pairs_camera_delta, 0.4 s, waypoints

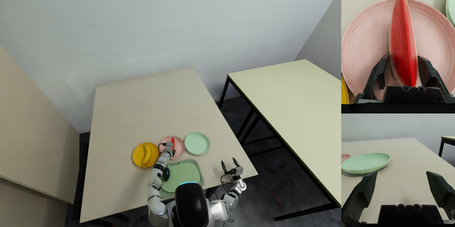R 397 326 1054, -27 -80 54, 96 -18 21, 82. L 5 277 1165, 25 -14 96, 96 20 -22, 45. Camera 1091, -3 -65 -76

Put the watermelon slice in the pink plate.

R: position x=+0 y=+0 z=+0 | L: position x=+0 y=-2 z=-1 rotation rx=+0.4 ry=-0.2 rz=+0.4 grip=-38
